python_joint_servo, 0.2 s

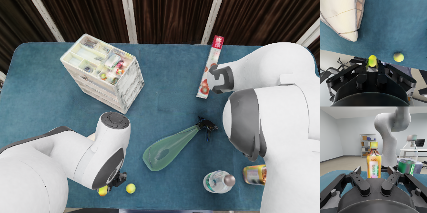R joints 9 46 -14 -106 -9 67 120, 293 -342 119, -99 -15 -5, -15 99 0, 85. L joints 2 -7 -29 -170 -5 132 -70, 165 174 70, -46 23 -86, 0 -97 -25, 25. Camera 164 -11 855, 36 1 -93, 5 -100 1
right.servo_j([0.164, 0.810, -0.252, -1.858, -0.165, 1.164, 2.100])
right.gripper.move(0.085)
left.servo_j([0.043, -0.130, -0.512, -2.961, -0.084, 2.304, -1.227])
left.gripper.move(0.025)

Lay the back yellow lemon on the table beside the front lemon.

left.servo_j([0.072, 0.041, -0.513, -2.913, 0.032, 2.420, -1.341])
left.gripper.move(0.000)
